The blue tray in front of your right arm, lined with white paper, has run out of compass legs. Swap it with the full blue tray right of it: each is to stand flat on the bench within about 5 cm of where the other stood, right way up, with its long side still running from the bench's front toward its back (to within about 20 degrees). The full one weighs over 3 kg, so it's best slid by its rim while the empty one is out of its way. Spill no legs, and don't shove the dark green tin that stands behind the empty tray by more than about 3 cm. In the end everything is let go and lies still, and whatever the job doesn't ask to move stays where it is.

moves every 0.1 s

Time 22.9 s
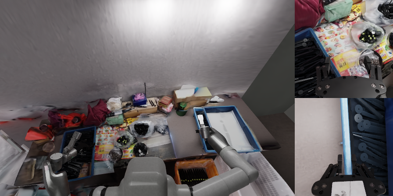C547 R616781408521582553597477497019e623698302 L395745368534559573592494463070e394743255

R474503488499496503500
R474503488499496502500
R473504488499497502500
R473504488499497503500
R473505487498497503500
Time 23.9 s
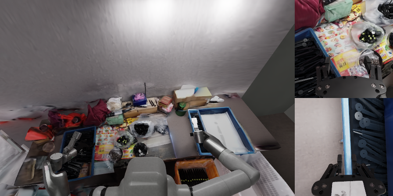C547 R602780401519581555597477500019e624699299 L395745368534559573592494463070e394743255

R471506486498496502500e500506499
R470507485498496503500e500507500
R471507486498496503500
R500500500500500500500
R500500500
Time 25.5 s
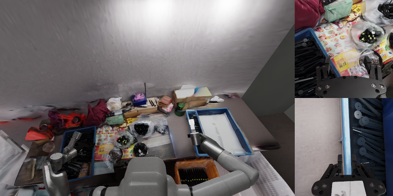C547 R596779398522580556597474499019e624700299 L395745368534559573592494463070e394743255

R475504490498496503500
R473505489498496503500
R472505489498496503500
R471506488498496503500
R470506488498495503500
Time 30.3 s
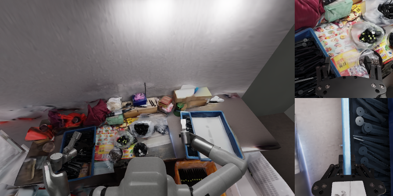C547 R579782399521583552598479495015e619704310 L395745368534559573592494463070e394743255

R500500493500499500490
R501500491
R501500491
R501500491500499500490
R502500492
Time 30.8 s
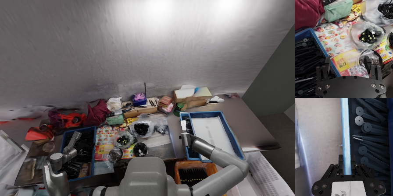C547 R579782395520583552598479496015e620704308 L395745368534559573592494463070e394743255

R502500492
R502500495
R502500497
R502500498
R502500498
R502500498
R502500498
R502500498
R502500499
R499500498500500500514
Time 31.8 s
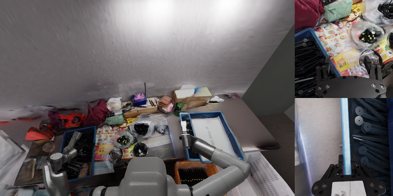C547 R579782394519583552598479497016e621703307 L395745368534559573592494463070e394743255

R497500498
R493501498
R490501498500499500492
R488501497500499500490
R486501496499499501492
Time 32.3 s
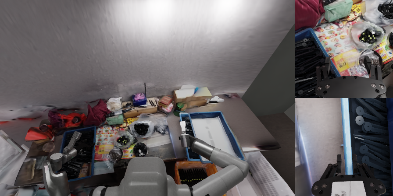C547 R578782394522582552597477495022e620704308 L395745368534559573592494463070e394743255

R480501496
R476501495499497502500
R475501495499497502500
R476502494499497502506
R476502494499497502500
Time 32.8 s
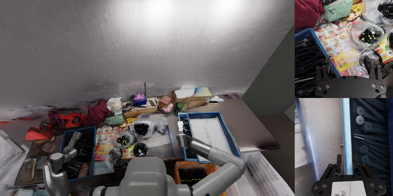C547 R573781394522582553597477495021e618704312 L395745368534559573592494463070e394743255

R476503494499497502500
R476503494499497503500
R476503493499497503500
R476504492498497502500e493495511
R476504492498497502500e492494512
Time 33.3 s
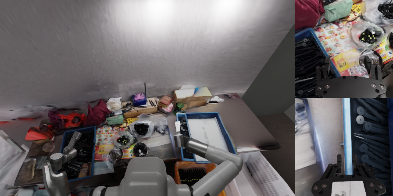C547 R568781394522582553597477494021e616704315 L395745368534559573592494463070e394743255

R479504493498497502500
R482504493498497502500
R486504493498497502500
R488504494498497502500
R488504494498498502500
R488504494498498502500
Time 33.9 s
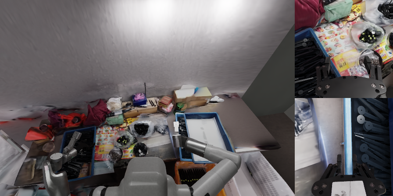C547 R565781393522582553597477495021e615704317 L395745368534559573592494463070e394743255

R488504494499497502500
R489504494499497502500
R489504494498498503500
R489504494498498503500
R489504494498498502500
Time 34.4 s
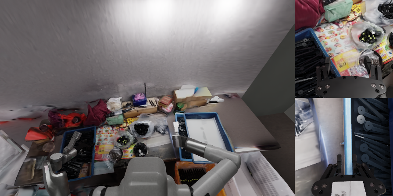C547 R565781393522582553597477495021e615704317 L395745368534559573592494463070e394743255

R490504494498497502500
R490504494498497502500
R490504494499498502532
R490504495499498502532
R494504495498498501521
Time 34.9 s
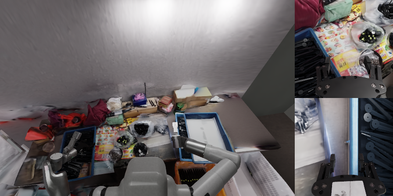C547 R562782392519583553598479498049e614704318 L395745368534559573592494463070e394743255

R499502498499500500505
hold
hold
hold
R502488499
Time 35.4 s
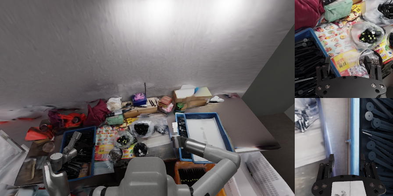C547 R562782391519583552598479498051e615703317 L395745368534559573592494463070e394743255

R503477497500499500500
R504459499
R506450497500499501500
R506443499
R507442499502499500500
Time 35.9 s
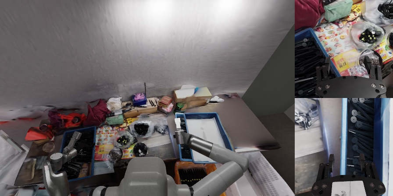C547 R564762388518585550598479500051e619697311 L395745368534559573592494463070e394743255

R517450499500499503500
R528457500499500507500
R539479502498503509500e518493461
R542499503498504510500e515499463
R530513501498503506500
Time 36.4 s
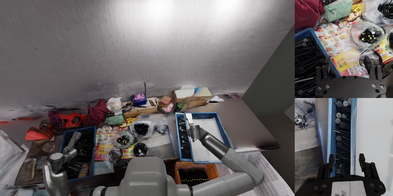C547 R578751388507588548600492501051e625693297 L395745368534559573592494463070e394743255

R515517500499502502500
R503513499
R502505499
hold
hold
R502508500499502499500
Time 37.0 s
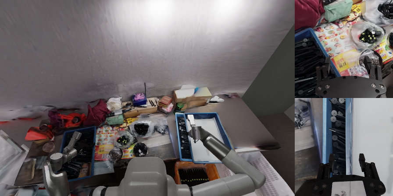C547 R580755387506588546600493500051e625694295 L395745368534559573592494463070e394743255

R503517500497503497500
R502522499497502497500
R501521499
R501519499
R501516499
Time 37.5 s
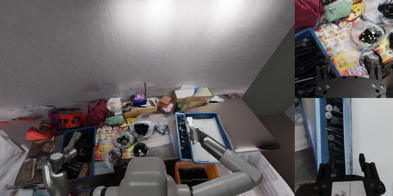C547 R581764387510589544599490497051e625695297 L395745368534559573592494463070e394743255

R501512499
R501509499
R501505500
hold
hold
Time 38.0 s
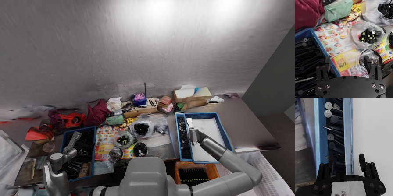C547 R582767387510589544600490498051e625696297 L395745368534559573592494463070e394743255

hold
R501501500499501499460
R501501500499501499460
R500501500500500500460
R500500500500500500479
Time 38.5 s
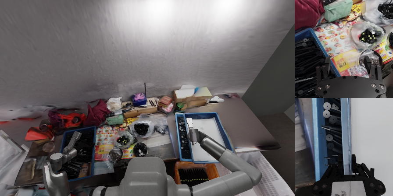C547 R582767387511589544599489497018e625696298 L395745368534559573592494463070e394743255

R499500499500500500483
R499501499500500500483
R499501499499500500483
R502491500500498496490
R504482501500497492490
R507470504502496487484
